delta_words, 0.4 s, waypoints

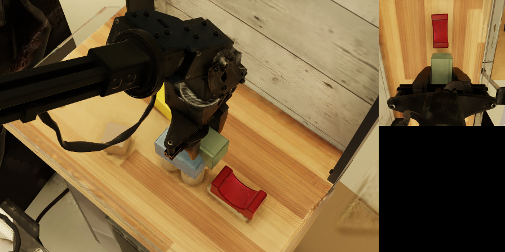R 11 509 255, -2 100 -1, -64 -2 -77, 28. Camera 615, 0 89 46, 100 0 0

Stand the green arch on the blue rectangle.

R left 20 down 13 away 8 tipnear 1 ccw 2 tipleft 1 close 11
